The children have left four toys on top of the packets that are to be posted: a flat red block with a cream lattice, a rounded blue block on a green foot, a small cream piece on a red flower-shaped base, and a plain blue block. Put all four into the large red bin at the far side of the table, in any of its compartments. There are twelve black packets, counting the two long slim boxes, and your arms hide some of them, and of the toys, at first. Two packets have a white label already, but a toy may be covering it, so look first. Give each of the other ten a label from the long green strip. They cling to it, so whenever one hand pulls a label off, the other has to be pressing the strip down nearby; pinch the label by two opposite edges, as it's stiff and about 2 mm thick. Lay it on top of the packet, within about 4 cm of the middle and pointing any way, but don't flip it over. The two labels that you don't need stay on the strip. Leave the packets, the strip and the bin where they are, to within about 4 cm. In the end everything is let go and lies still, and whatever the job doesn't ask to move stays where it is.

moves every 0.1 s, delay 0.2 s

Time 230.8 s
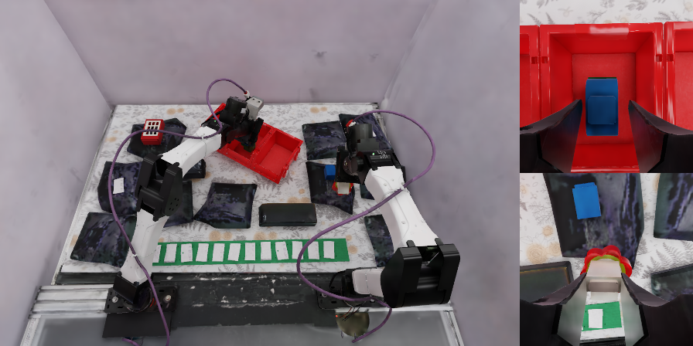C559 R563689367510584554599497486031 L498706418541565564584500445051

R443485561511527497490 L483454495498497501500
R445488556509526496490 L470463496497495501500
R446495551508526495490 L443485501495490502500
R448499548507525494490 L421491507495486502500
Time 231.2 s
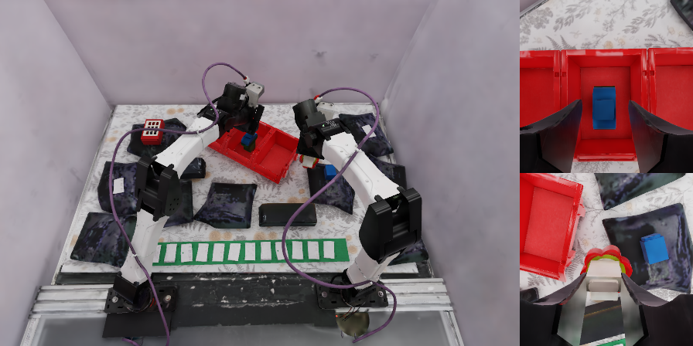C559 R539685388519578560595501469031 L498695419542564565584501445051

R465511533505522493490 L402489515497483501540
R483521517502518493490 L397484519499482500540
R505520498499514492490 L403481519501483499530
R513506495500510493490 L411481517503484499500
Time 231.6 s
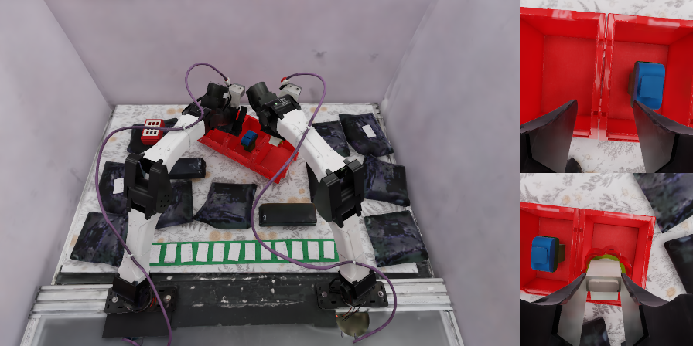C559 R518688404528574562589504455031 L473700422529571564591500459089

R514496497502507494490 L416483516503486499500
R513493499502506494490 L416485516503486499500
R512494498502505494490 L414485517503486499500
R512495498501504494490 L412489518502486500500
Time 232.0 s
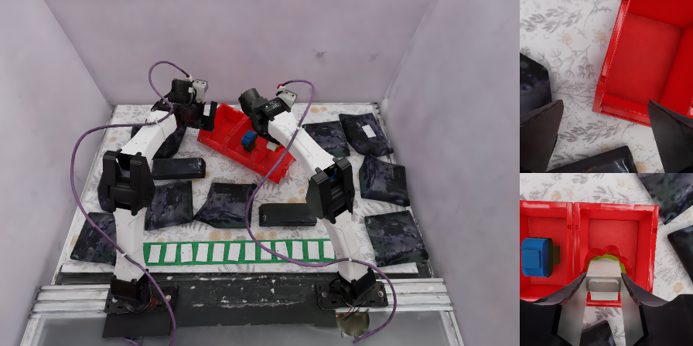C559 R519690403532574559587502450031 L446702428517572567597500476090

R511500498500503495490 L414493518501487500500
R508501498500502496490 L417499520500487501500
R504502499 L433507513498490501500
R502502499 L447511506496493500500
